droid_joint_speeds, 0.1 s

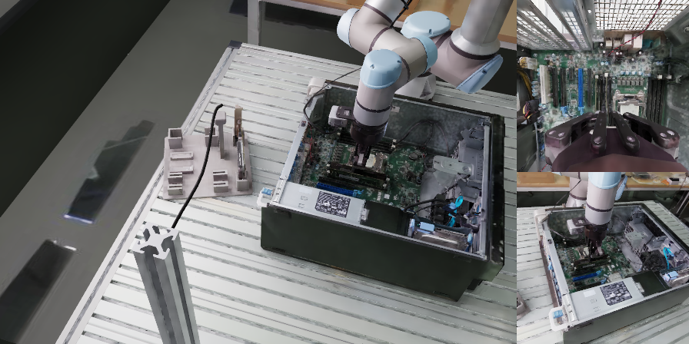R joints 58 -91 136 -135 -90 -122, 387 -79 57, 0 1 -100, -100 -2 0, 7. Camera 1239 -78 998, -62 -19 -76, -30 95 1

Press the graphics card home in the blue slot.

[0.01, -0.12, -0.10, 0.23, 0.00, 0.01, 0.60]
